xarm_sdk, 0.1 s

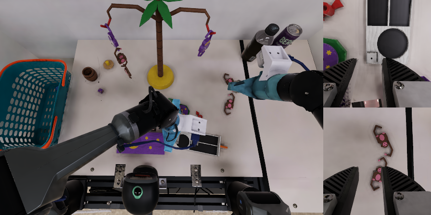R 338 -286 140, 41 0 -91, -2 -100 -1, 31. L 213 -79 45, -5 -24 -97, -98 19 0, 32. Camera 140 -27 583, 28 1 -96, 1 -100 -1
right.set_servo_cartesian([337.8, -285.9, 139.5, -179.3, -24.5, -1.7])
right.set_gripper_position(284)
left.set_servo_cartesian([212.9, -78.9, 45.0, -179.9, -14.4, -101.1])
left.set_gripper_position(291)

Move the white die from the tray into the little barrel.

right.set_servo_cartesian([337.9, -285.9, 139.6, -179.3, -24.6, -1.6])
right.set_gripper_position(288)
left.set_servo_cartesian([211.8, -80.1, 43.9, -179.9, -14.5, -101.0])
left.set_gripper_position(290)
